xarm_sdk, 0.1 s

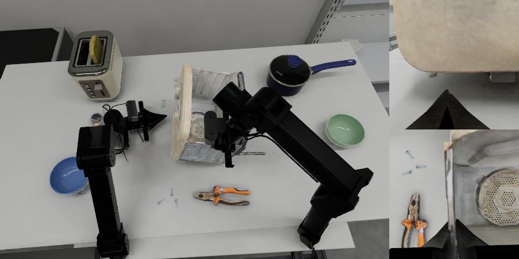R 243 -11 216, 6 42 -91, 100 -8 3, 3. L 453 156 48, 15 -99 -1, -98 -15 -11, 0. Camera -41 53 857, 47 -2 -88, -7 -100 -2
right.set_servo_cartesian([242.6, -11.1, 215.7, 178.4, -25.0, 86.0])
right.set_gripper_position(29)
left.set_servo_cartesian([453.2, 155.6, 48.2, -94.3, -83.5, -166.8])
left.set_gripper_position(0)

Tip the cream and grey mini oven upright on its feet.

right.set_servo_cartesian([241.7, -34.4, 214.7, 180.3, -23.2, 80.7])
right.set_gripper_position(0)
left.set_servo_cartesian([453.2, 155.7, 48.3, -94.3, -83.5, -166.9])
